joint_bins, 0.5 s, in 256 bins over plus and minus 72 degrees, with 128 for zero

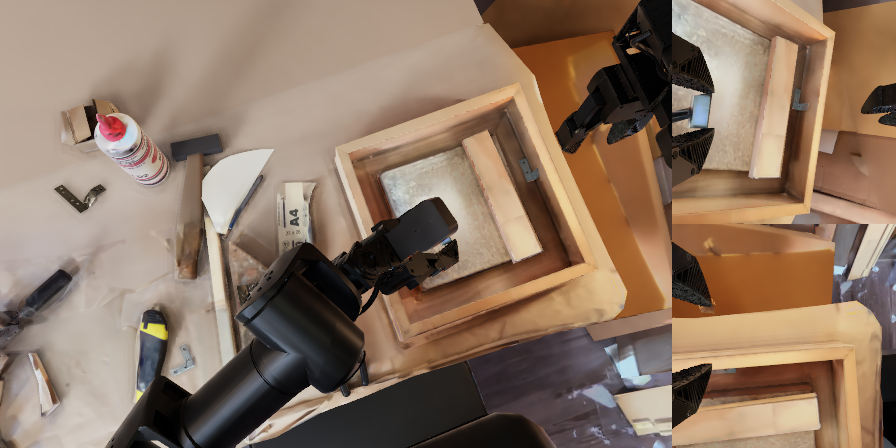R joints -71 -64 76 -67 27 -83 67, 373 -422 149, -14 1 -99, 6 100 0, 54. L joints -26 12 -58 -119 8 72 -24, 322 -185 112, 16 -69 -71, -97 -22 0, 34. Camera 205 18 983, 20 -7 -98, -32 -95 0

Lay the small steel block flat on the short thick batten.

128 128 128 128 128 128 128 145 87 111 96 170 201 100 183 1
